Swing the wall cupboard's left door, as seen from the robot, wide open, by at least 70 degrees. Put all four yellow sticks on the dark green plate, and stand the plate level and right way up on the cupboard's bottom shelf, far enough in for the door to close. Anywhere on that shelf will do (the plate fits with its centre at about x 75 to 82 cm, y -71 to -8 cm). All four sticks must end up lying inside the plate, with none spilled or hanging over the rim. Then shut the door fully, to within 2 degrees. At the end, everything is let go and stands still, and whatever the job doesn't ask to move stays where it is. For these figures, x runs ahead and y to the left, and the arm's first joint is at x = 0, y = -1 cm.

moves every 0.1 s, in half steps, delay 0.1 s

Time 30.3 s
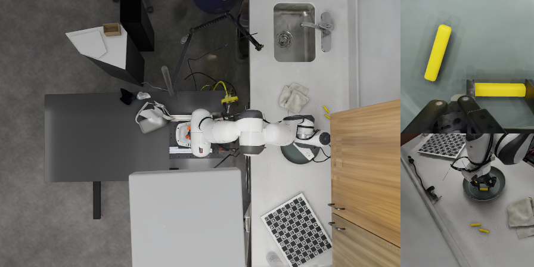C589 R666998250499600499430500571052e564871258

R510506498
R504506500
R499506502
R495506502
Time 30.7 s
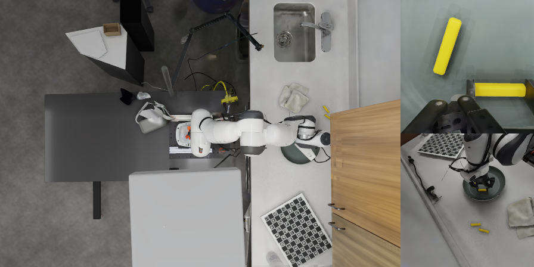C589 R668998250500600499429501570052e565872258

R493506501
R493506501
R493502501502500501515
R493500501502500501515
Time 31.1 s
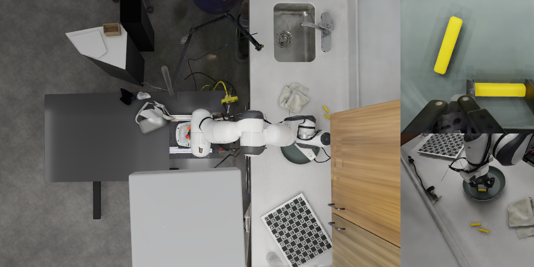C589 R668998250500600499429501570052e566872258

R493496501502500501515
R495490502502500501508
R498464504500502500500
R499442506
